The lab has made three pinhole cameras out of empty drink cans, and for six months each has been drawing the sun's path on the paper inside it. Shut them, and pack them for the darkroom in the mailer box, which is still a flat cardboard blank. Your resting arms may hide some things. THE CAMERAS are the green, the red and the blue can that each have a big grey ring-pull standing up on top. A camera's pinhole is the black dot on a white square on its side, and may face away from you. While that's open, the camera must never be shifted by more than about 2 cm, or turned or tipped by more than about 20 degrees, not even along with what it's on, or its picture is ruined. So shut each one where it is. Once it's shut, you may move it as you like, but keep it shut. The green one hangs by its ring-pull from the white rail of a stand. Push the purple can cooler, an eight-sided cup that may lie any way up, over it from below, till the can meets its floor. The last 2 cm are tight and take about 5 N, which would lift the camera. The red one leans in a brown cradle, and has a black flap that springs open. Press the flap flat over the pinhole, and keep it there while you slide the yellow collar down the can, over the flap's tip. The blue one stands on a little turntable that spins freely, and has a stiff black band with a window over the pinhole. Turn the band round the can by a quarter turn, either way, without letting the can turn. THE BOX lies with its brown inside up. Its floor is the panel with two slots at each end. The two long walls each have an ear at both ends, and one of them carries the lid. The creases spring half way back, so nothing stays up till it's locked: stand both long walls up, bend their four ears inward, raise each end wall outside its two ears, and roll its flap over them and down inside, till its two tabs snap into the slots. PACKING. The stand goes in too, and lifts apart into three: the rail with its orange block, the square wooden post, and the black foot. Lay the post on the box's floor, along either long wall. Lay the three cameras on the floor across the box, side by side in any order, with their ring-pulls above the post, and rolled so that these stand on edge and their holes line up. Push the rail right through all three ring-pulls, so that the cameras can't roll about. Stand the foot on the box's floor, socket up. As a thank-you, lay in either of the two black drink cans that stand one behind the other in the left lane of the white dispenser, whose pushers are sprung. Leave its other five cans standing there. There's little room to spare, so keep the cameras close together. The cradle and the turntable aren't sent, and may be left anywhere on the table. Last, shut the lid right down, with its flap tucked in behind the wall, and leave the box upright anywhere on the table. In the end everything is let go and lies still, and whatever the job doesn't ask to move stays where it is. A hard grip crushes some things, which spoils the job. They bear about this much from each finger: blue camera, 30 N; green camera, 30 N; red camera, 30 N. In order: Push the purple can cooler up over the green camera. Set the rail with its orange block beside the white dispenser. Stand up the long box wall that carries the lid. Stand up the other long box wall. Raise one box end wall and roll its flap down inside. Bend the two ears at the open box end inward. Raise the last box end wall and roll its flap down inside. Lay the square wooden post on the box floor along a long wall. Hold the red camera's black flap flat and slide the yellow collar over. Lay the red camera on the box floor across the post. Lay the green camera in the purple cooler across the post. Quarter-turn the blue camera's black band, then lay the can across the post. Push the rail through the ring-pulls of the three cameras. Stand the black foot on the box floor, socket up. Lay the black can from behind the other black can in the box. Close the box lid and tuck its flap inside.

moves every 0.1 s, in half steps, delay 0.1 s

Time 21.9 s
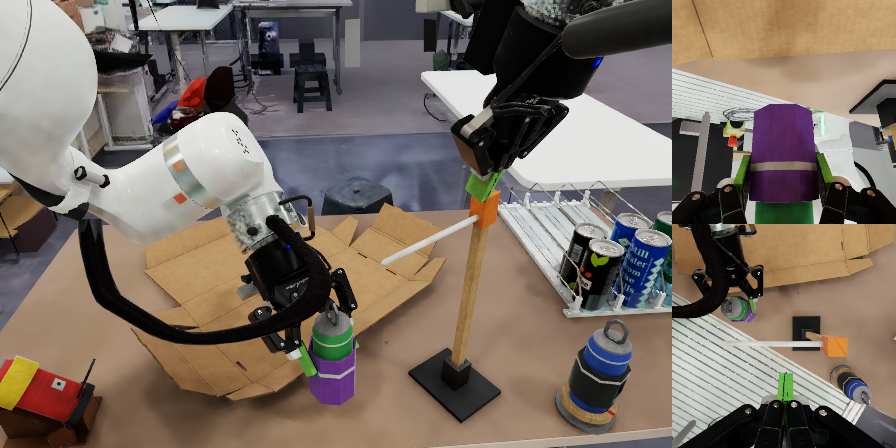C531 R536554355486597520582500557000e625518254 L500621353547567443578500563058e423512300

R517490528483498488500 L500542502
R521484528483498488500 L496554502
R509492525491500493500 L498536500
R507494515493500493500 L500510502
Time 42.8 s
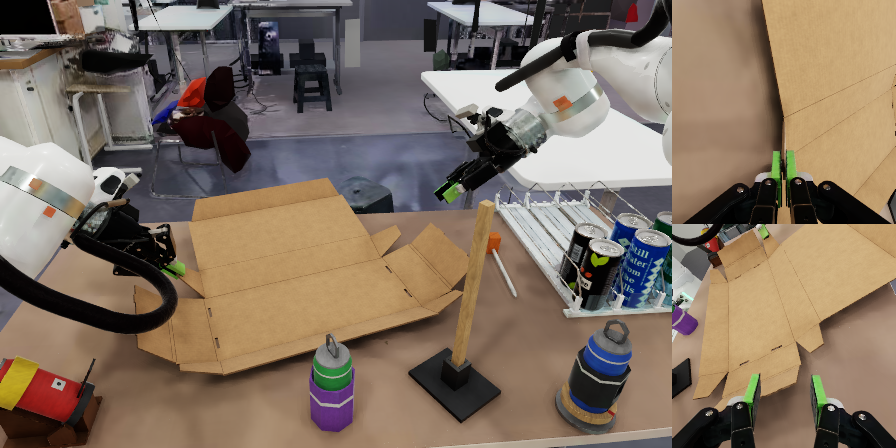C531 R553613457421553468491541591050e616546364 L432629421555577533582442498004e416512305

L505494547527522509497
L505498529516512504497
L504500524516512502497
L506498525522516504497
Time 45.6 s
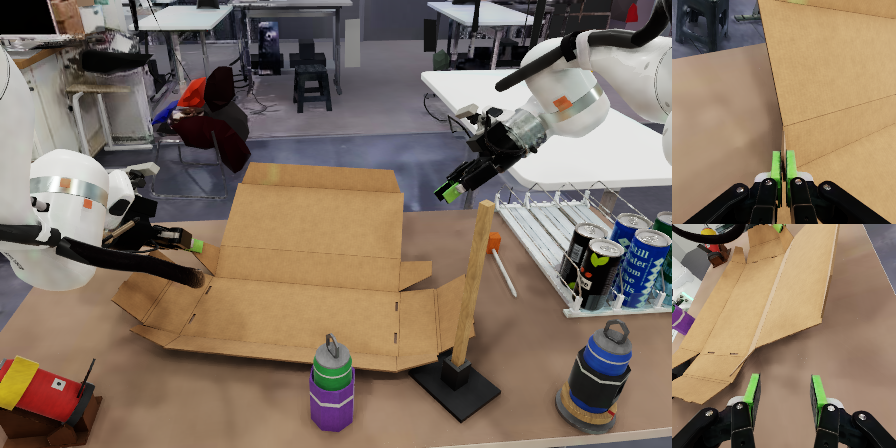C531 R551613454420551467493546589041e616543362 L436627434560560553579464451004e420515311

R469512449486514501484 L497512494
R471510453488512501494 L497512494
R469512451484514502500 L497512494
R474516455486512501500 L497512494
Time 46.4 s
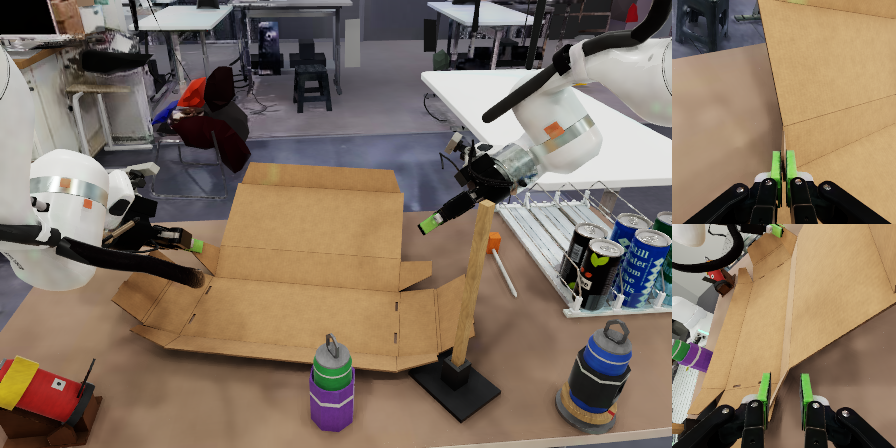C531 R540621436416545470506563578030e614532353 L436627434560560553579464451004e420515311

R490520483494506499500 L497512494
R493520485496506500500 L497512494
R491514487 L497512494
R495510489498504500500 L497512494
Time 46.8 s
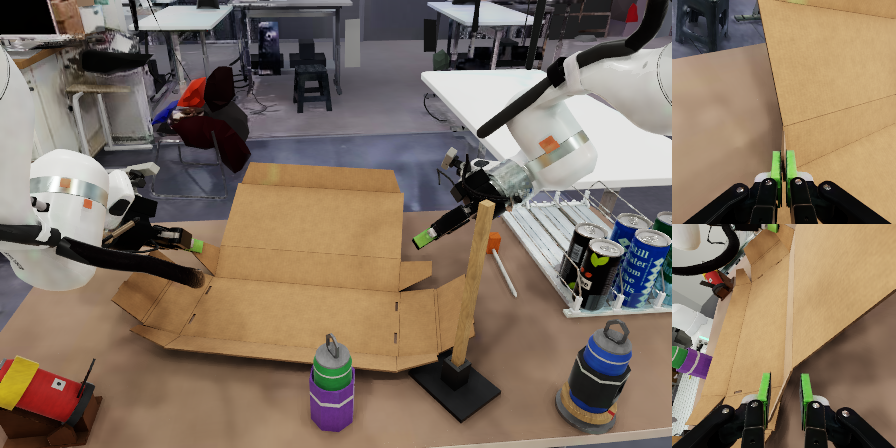C531 R538625432415543471508566575030e613531353 L436627434560560553579464451004e420515311

R497510492 L497512494
R495510493498504500500 L497512494
R495510491 L497512494
R495512491498504500500 L497512494
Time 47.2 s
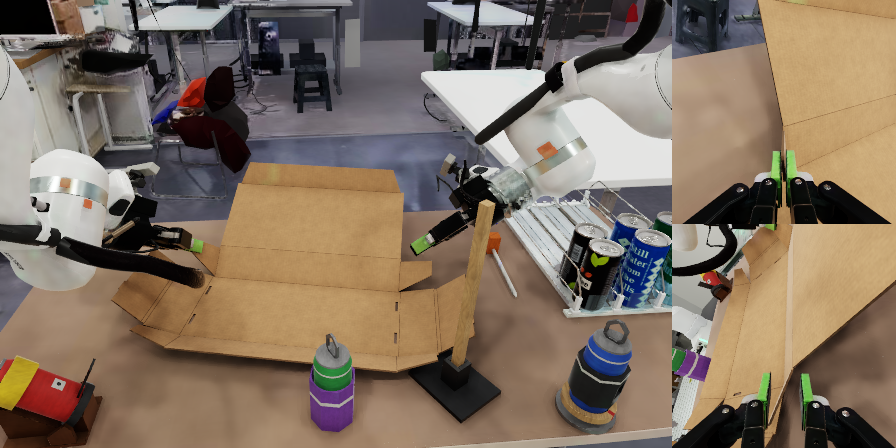C531 R537627431414543472509567574030e613531352 L436627434560560553579464451004e420515311

R499506494 L497512494
L497512494
L497512494
L497512494
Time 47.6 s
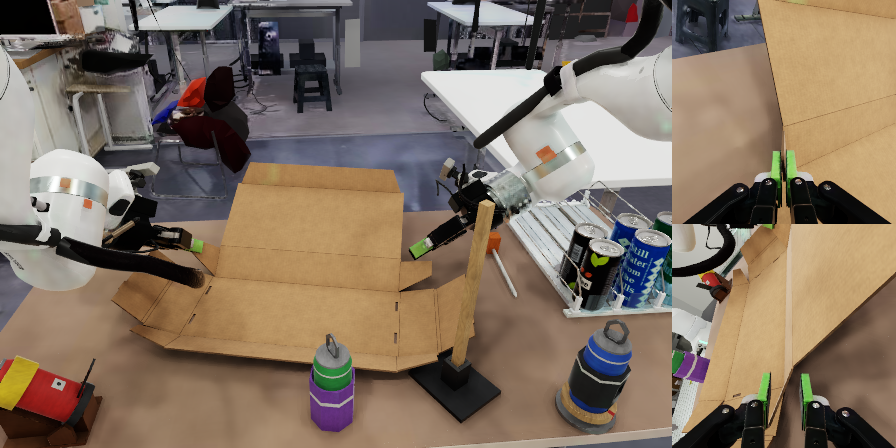C531 R537628430414543472510567573030e613530352 L436627434560560553579464451004e420515311

L497512494
L497512494
L497512494
L497512494
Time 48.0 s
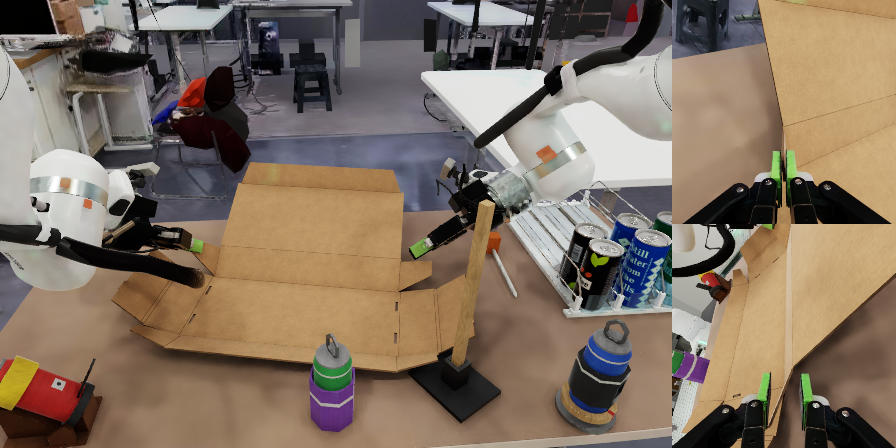C531 R537628430414543473510567573030e612530352 L436627434560560553579464451004e420515311

L497512494
L497512494
L497512494
L497512494
L497512494
L497512494
R480510496 L497512494
R463518490 L497512494
R455524489 L497512494
R465520492 L497512494
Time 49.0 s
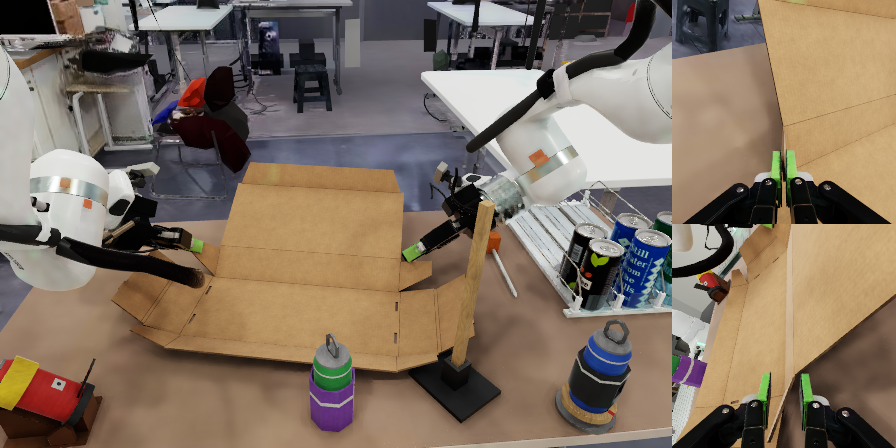C531 R530631428414543473510567573030e611531352 L436627434560560553579464451004e420515311

R476512496 L497512494
R488508499 L497512494
R486508499 L497512494
R486508499 L497512494
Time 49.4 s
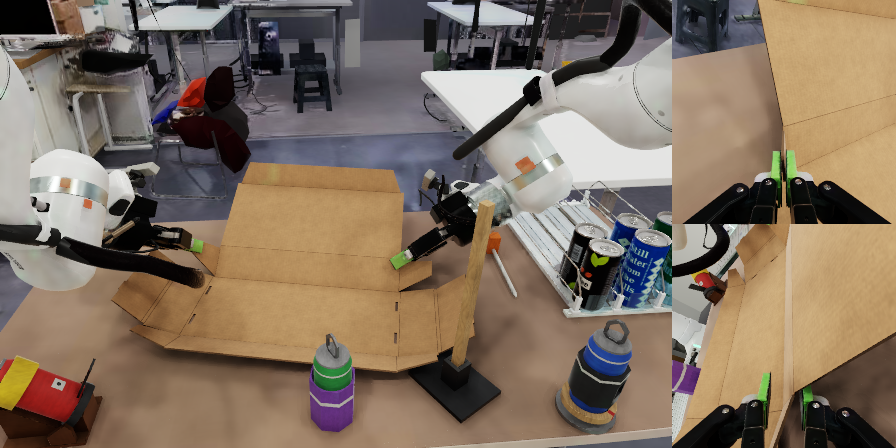C531 R527632427414543473510567573030e609532353 L436627434560560553579464451004e420515311

R484510498 L497512494
R484508498 L497512494
R486506499 L497512494
R486506499 L497512494
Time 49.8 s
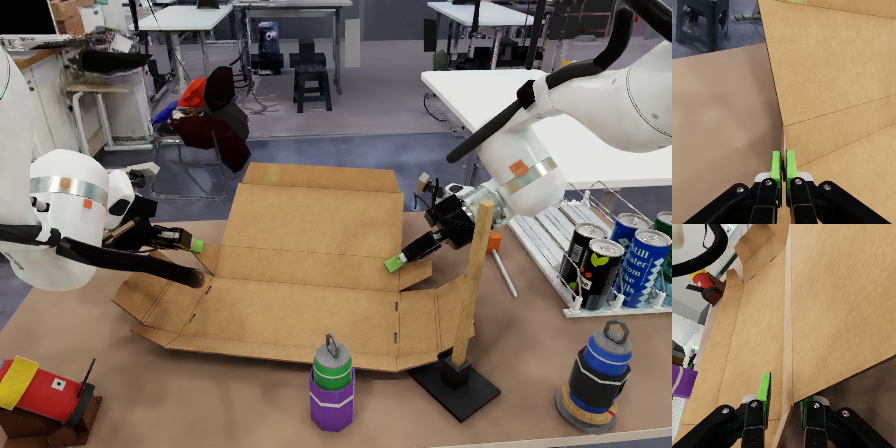C531 R524634427414543473510567573030e609532354 L436627434560560553579464451004e420515311

R488508499 L497512494
R494506499 L497512494
L497512494
L497512494
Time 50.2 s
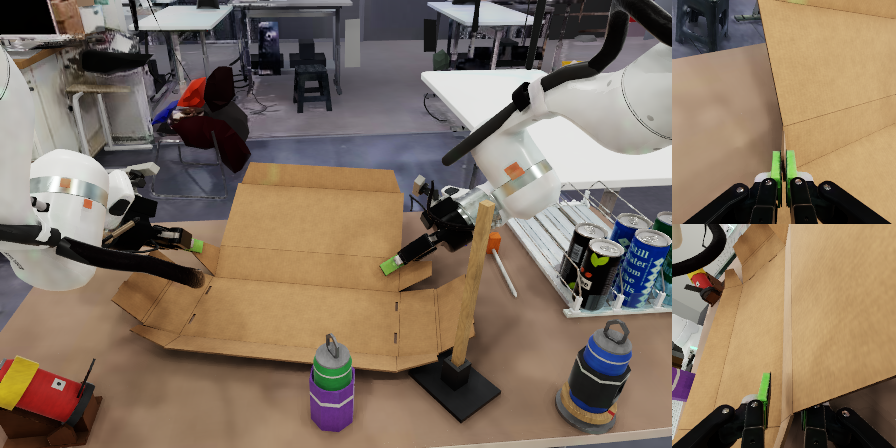C531 R523635427414543473510567573030e608533354 L436627434560560553579464451004e420515311

L497512494
L497512494
L497512494
L497512494
L497512494
L497512494
L497512494
L497512494
L497512494
L497512494
R500500500500498500470 L497512494
R500500500500498500470 L497512494
R500500500500498500474 L497512494
R500498498500500500484 L497512494
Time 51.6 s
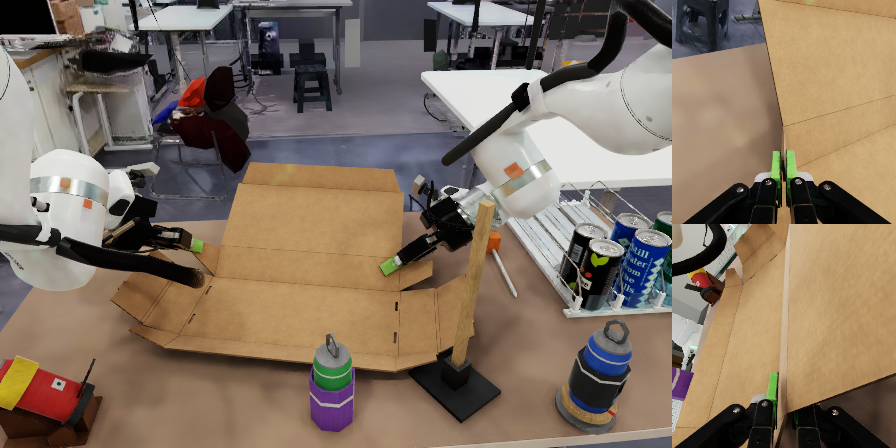C531 R523635427414543472509567573007e608533354 L436627434560560553579464451004e420515311

R500500500500500500494 L497512494
L498510496
L498510496
L498510496
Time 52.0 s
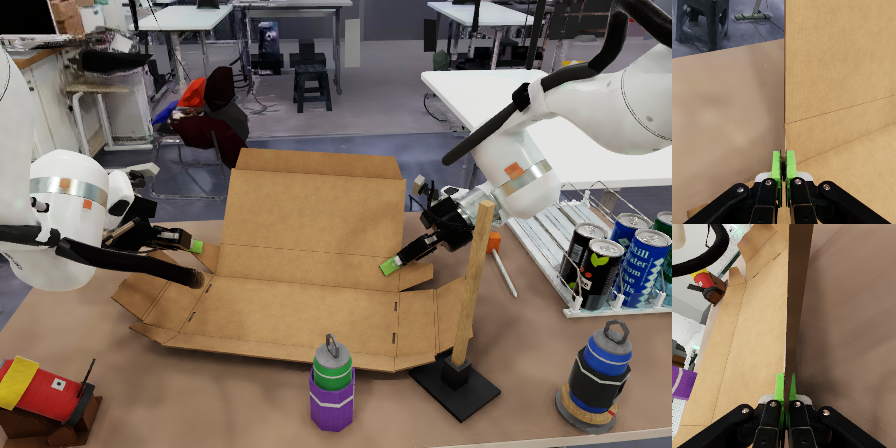C531 R523634426414542472509568573004e608533354 L436627434560560553579464451004e421515311

L498510496
L498510496
L498510496
L498510496
L498510496
L498510496
L498510496
L498510496
L498510496
L498510496
L498510496
L498510496
L498510496
L498510496
L498510496
L498510496
L498510496
L498510496498500502527
L498510496498500502527
L498508496500500502525
L500490502502500498515
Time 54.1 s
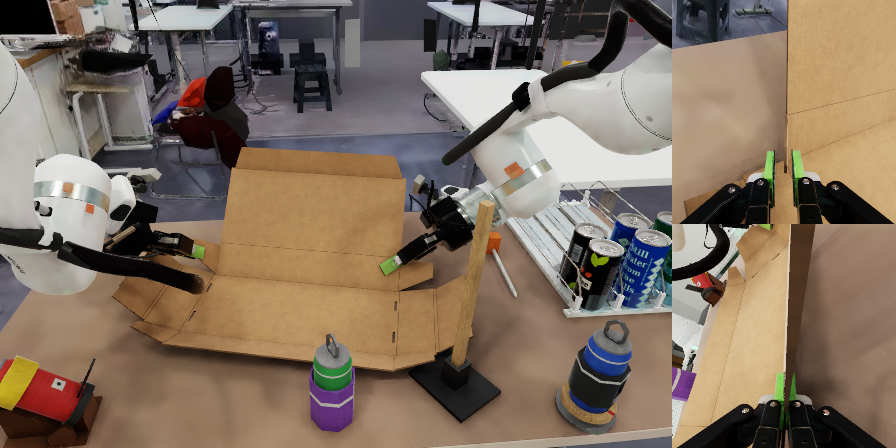C531 R523634427414543472510567573004e608533354 L436629433559562552580465451024e421516311

L498492500500498498506
hold
hold
hold
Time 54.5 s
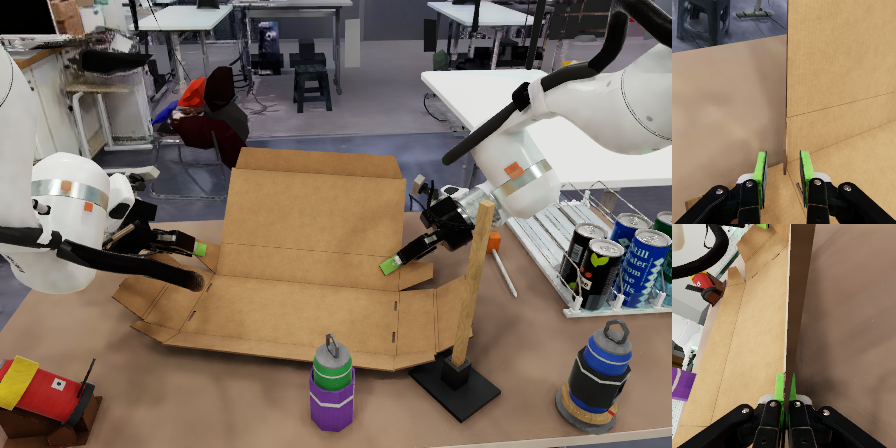C531 R523634427414543472510567573004e608533354 L435628433559561553580464452031e418514309

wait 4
L491480493
L484460484
R498492496516502498496 L476446477
R495484491531502495496 L476450475
R495486514537498496496 L480456480
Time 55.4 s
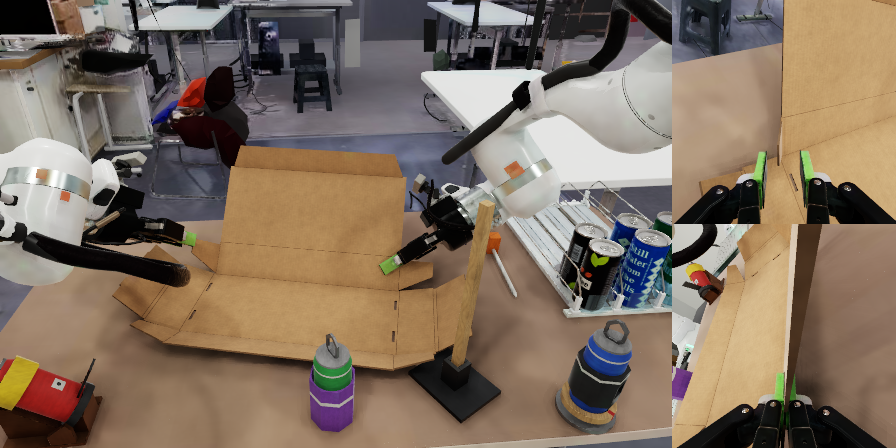C531 R523634427415547478511558581004e608532353 L431619430559561553580464452031e412512302

R492488535532488499496 L482454482
R498494560530484503496 L480454480
R500492560530484503496 L478454478
R498492556532486501496 L487474487
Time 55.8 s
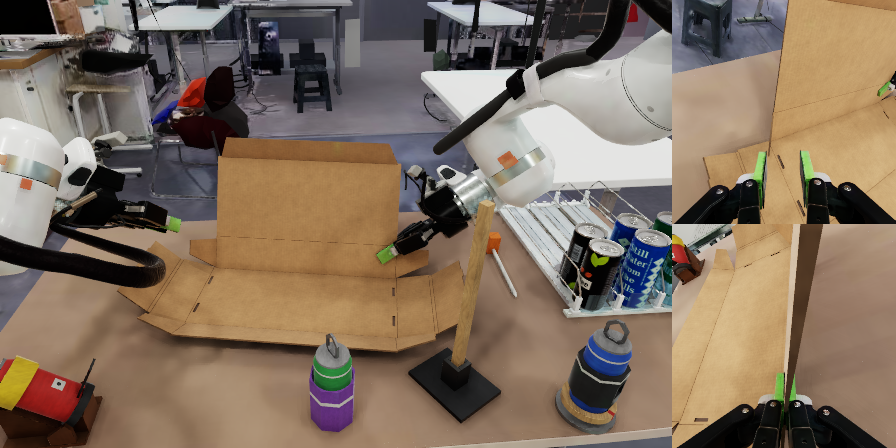C531 R522632437416552483503535593004e606532353 L427608426559561553580465452031e404509295

R496494556532486499496 L494496495
R495494554530486501496 L502510502
R497494550526486501496 L502502502
R499494532518490502496 L500498502
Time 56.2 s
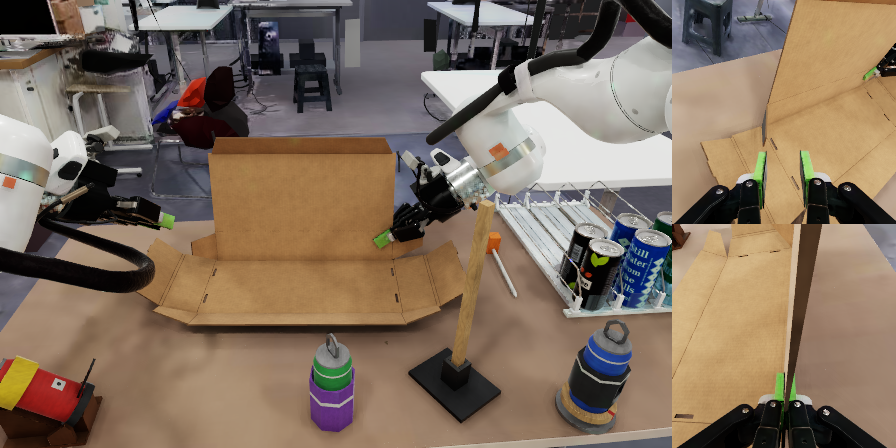C531 R521632450418556488493511599004e606536357 L427608425559561553580465452031e401509292

R499494526514492499496
R498494522514492499496
R498494522512494501496
R498494516510494501496
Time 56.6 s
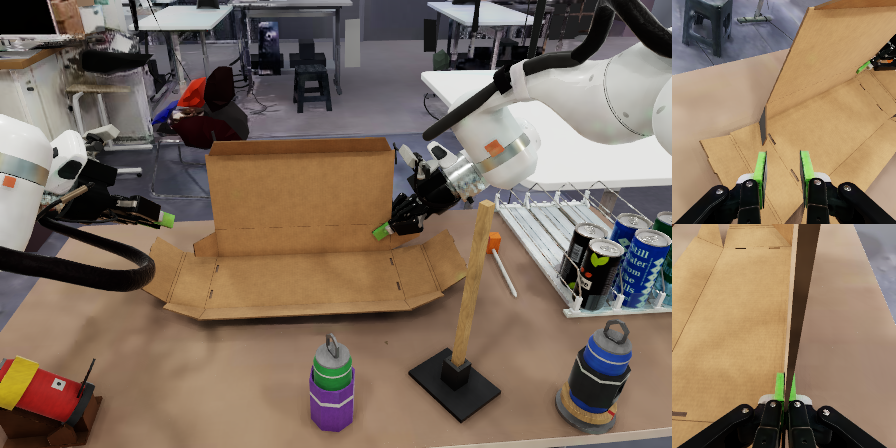C531 R521632454419557490489502599004e605539359 L427608425559561553580464452031e401509292

R501494514508494501496
R499494512506496501496
R500496504502496498496
R500498498
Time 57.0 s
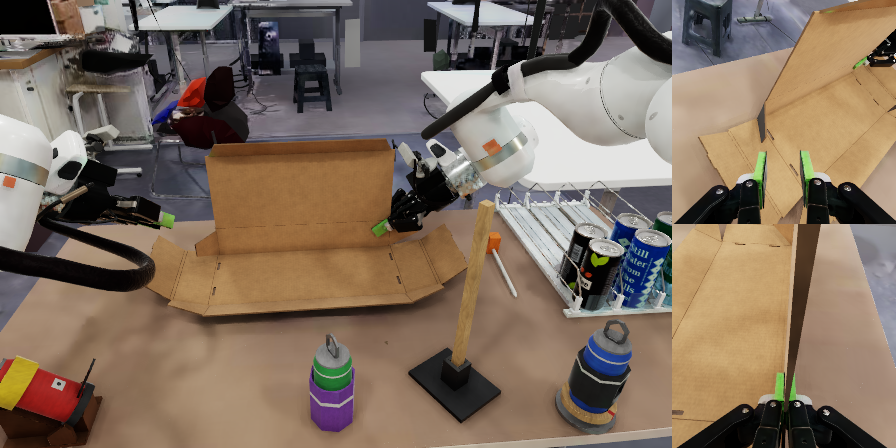C531 R521632457419558491487497599004e605540360 L427608425559561553580464452031e402509292

R500502496500498496496
R500504496501498494496
R500508496501496492496
R500510496499496492496
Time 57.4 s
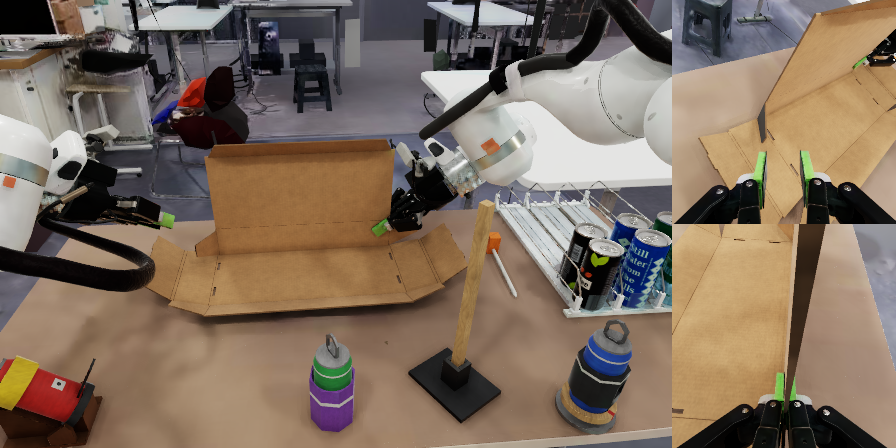C531 R521632457421561491485496599004e604540360 L426608425559561553580464452031e402509292

R501508494
R501508494
R501508494
R501508494
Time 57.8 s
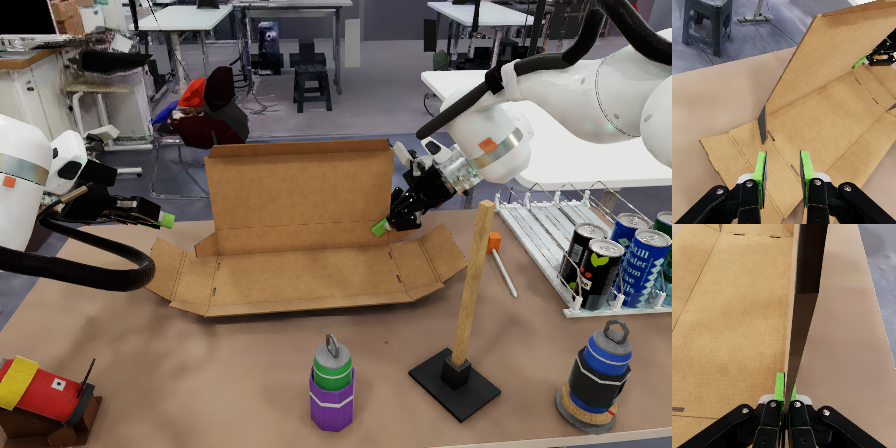C531 R521632457422562490485496599004e604540360 L427608425559561553580464452031e402509292

R501508494
R501508494
R501508494
R501508494
R501508494
R501508494
R501508494
R501508494
R501508494
R501508494 Le500500500
R501508494 L502502496498500502500e500500498
R501508494 L507506491494500501500e500500498
R501508494 L510510485490500503500e498500496
R501508494 L512512481488500503500e499498494
R501508494 L515510475486500503500e497498490
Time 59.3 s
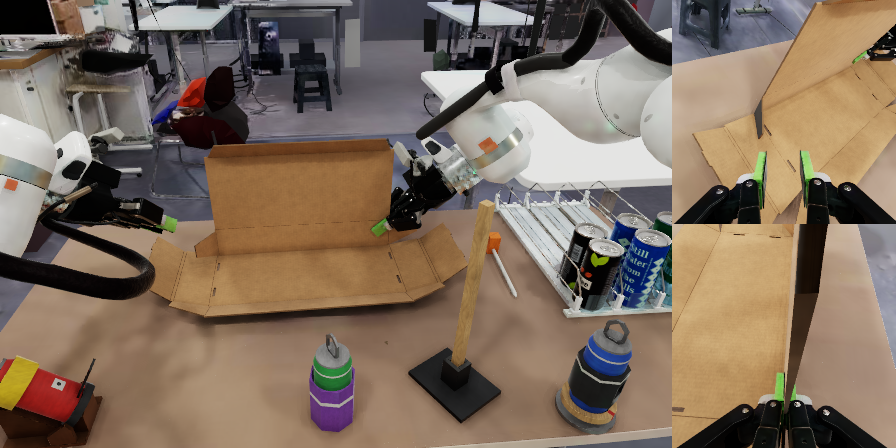C531 R521632457422562490485496599004e604540360 L429610422559566548580462454031e402509291

R501508494 L515512471483498504500e495498485
R501508494 L513514469481496506500e495498485
R501508494 L515514467481496508500e498498484
R501508494 L515514467481496508500e498498484
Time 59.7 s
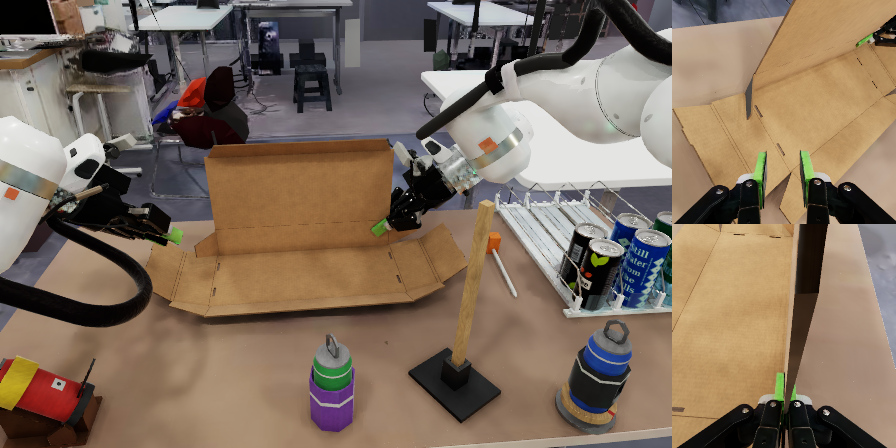C531 R521632457422562490485496599004e604540360 L432614416555574539583459462031e402509289

R501508494 L513512467481494510500e498498482
R501508494 L514510465483492512500e498498480
R501508494 L514510465482492514500e500498478
R501508494 L511508467484490514500e500498478
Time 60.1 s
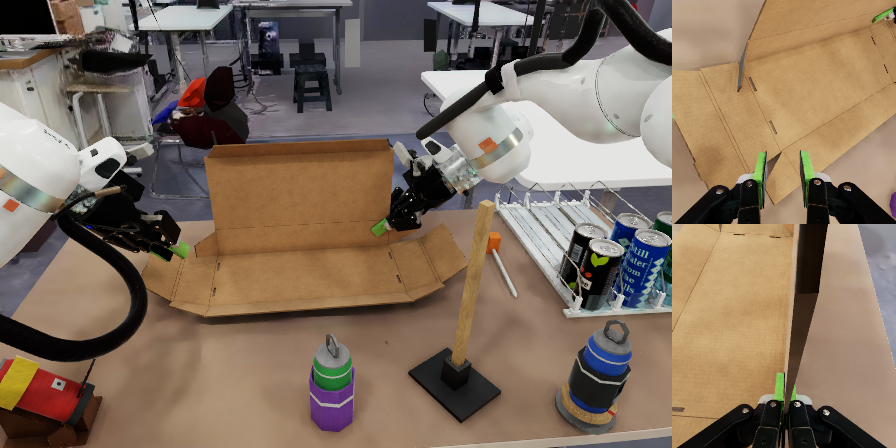C531 R521632457422562490485496599004e604540360 L435617410546583531588461472031e402508286

R501508494 L509508471486488517500e500498478
R501508494 L509504471490488517500e502498476
R501508494 L509504471492488517500e503498474
R501508494 L507502475494486519500e505498474
